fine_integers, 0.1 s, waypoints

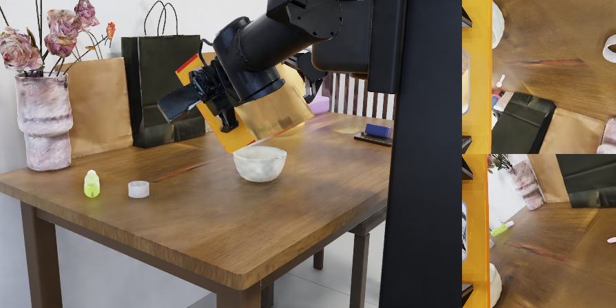R 245 -123 198, 52 69 -50, -64 -8 -77, 107. L 205 202 195, 66 -56 -50, 64 7 76, 107. Camera -532 1043 395, 61 -75 -26, -78 -63 0
24473,-12307,19797,-17754,11202,-1009,10660,20496,20225,19472,16383,13204,2314,10660

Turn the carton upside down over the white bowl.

22438,-11381,19297,-18539,13148,210,10630,18941,18966,18972,16867,15243,1059,10660
